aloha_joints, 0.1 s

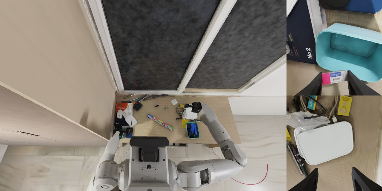R joints -17 -68 32 95 18 -28 62, 547 -493 158, 26 -6 -96, 95 -19 27, 48. L joints -25 23 -6 -129 -85 17 88, 331 273 105, 26 16 -95, -97 4 -25, 36. Camera 78 29 1425, 44 0 -90, 0 -100 0
[-0.443, 0.409, -0.104, -2.250, -1.488, 0.304, 1.534, 0.40, -0.291, -1.190, 0.558, 1.666, 0.313, -0.484, 1.088, 0.53]

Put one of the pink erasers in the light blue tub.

[-0.443, 0.409, -0.104, -2.251, -1.488, 0.304, 1.534, 0.32, -0.291, -1.190, 0.558, 1.666, 0.313, -0.484, 1.088, 0.54]
